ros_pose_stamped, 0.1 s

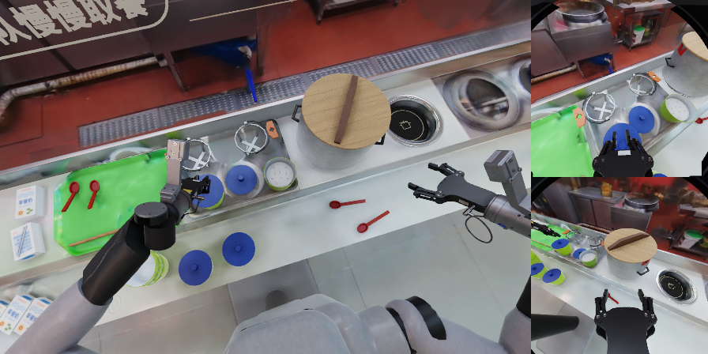R 262 -433 264, 76 30 -57, 38 -92 3, 70. L 481 108 143, 57 -31 -76, -47 -88 1, 22. Camera 187 4 845, 32 -11 -94, -31 -95 0
right_pose: {position: {x: 0.2623, y: -0.4332, z: 0.2640}, orientation: {x: -0.869, y: -0.177, z: -0.456, w: 0.078}}
right_gripper: {position: 0.0704}
left_pose: {position: {x: 0.4806, y: 0.1076, z: 0.1429}, orientation: {x: 0.911, y: -0.225, z: 0.333, w: 0.089}}
left_gripper: {position: 0.0222}

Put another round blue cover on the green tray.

left_pose: {position: {x: 0.4476, y: 0.1216, z: 0.1429}, orientation: {x: 0.908, y: -0.238, z: 0.332, w: 0.089}}
left_gripper: {position: 0.0220}
